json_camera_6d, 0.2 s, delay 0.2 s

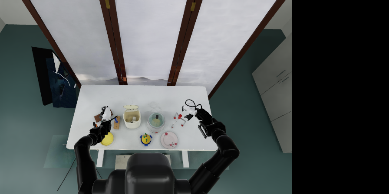R 278 124 1167, -50 51 70, -20 -86 48, 42, tips -53 122 179, -56 183 195, -58 128 143, -77 133 132, -96 140 122. L -368 134 1345, -63 6 77, 61 -58 54, 14, tips 38 119 197, 41 171 209, 43 126 150, 65 130 145, 85 133 139. Camera 1269, 1 -49 -87
{"right": {"position": [0.278, 0.124, 1.167], "rotation": [-0.840, -0.097, -0.534, -0.203, -0.856, 0.476], "gripper": 0.042, "thumb": [-0.053, 0.122, 0.179], "index": [-0.056, 0.183, 0.195], "middle": [-0.058, 0.128, 0.143], "ring": [-0.077, 0.133, 0.132], "little": [-0.096, 0.140, 0.122]}, "left": {"position": [-0.368, 0.134, 1.345], "rotation": [-0.482, -0.810, -0.335, 0.608, -0.584, 0.538], "gripper": 0.014, "thumb": [0.038, 0.119, 0.197], "index": [0.041, 0.171, 0.209], "middle": [0.043, 0.126, 0.150], "ring": [0.065, 0.130, 0.145], "little": [0.085, 0.133, 0.139]}}

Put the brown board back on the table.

{"right": {"position": [0.278, 0.124, 1.167], "rotation": [-0.840, -0.097, -0.533, -0.203, -0.856, 0.475], "gripper": 0.047, "thumb": [-0.053, 0.122, 0.179], "index": [-0.056, 0.183, 0.195], "middle": [-0.058, 0.128, 0.143], "ring": [-0.077, 0.133, 0.132], "little": [-0.096, 0.140, 0.122]}, "left": {"position": [-0.368, 0.135, 1.345], "rotation": [-0.477, -0.814, -0.331, 0.607, -0.578, 0.546], "gripper": 0.038, "thumb": [0.038, 0.114, 0.198], "index": [0.041, 0.178, 0.210], "middle": [0.043, 0.126, 0.150], "ring": [0.064, 0.130, 0.145], "little": [0.085, 0.133, 0.139]}}
